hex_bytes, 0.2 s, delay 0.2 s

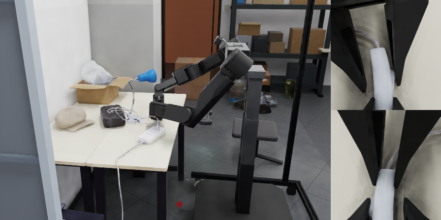R -40 787 1988, 3 62 -78, -100 2 -2, 29. L -40 776 1956, 9 73 67, 99 3 -17, 14. Camera 802, 0 34 94, 100 0 0

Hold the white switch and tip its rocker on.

7E27F37E18137FD805B767FB7FC7FC80380B7F9FFF
